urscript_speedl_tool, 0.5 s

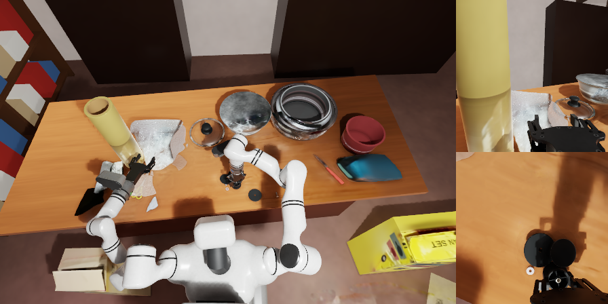R 14 1072 476, 0 100 0, 85 0 52, 36. L -373 935 532, 24 25 94, 97 -2 -25, 62. Camera 1102, -2 86 51, 100 2 0

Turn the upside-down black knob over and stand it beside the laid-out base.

speedl(in_tool([-0.001, -0.003, -0.073, 0.08, 0.04, 0.02]), a=5) # right
rq_move(255) # right
speedl(in_tool([-0.012, 0.071, -0.003, -0.35, 0.04, 0.12]), a=5) # left
rq_move(0) # left
